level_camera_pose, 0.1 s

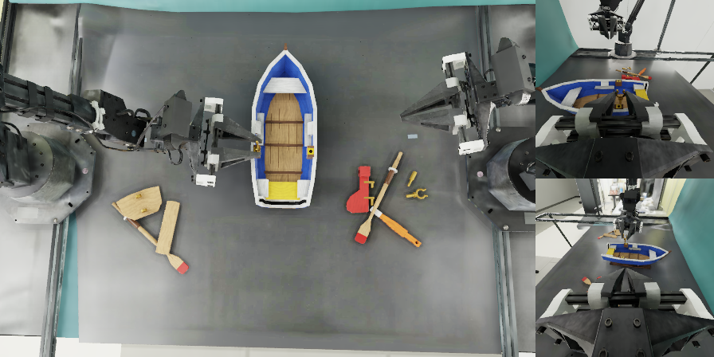R 208 641 217, -93 34 -11, -12 -2 99, 2. L -47 706 185, 98 18 -8, -7 -4 -100, 19. Camera 816, -3 98 18, 100 3 0
R552660304407534489488498599002 L488677296598518492493496400019

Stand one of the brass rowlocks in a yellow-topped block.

R552660304407534489488498599003 L488677297598518493494496400000
